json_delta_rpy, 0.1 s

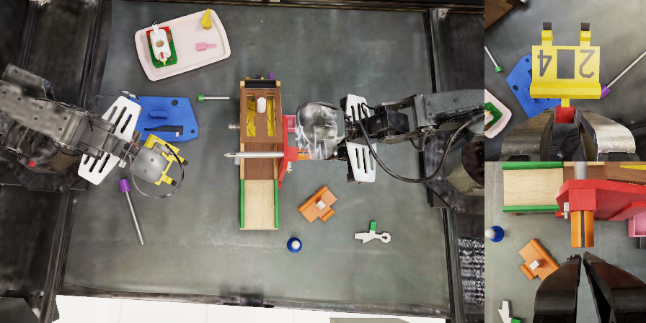R -23 -111 167, -4 49 -87, 100 6 -1, 0. L -27 253 158, 13 -8 -99, -89 42 -16, 21. Camera -225 26 863, 25 2 -97, 5 -100 0

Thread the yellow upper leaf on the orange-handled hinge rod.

{"left": {"position": {"x": 2.3, "y": -3.4, "z": 0.9}, "rotation": {"roll": 1.5, "pitch": -2.0, "yaw": -2.7}, "grip": 0.00}}
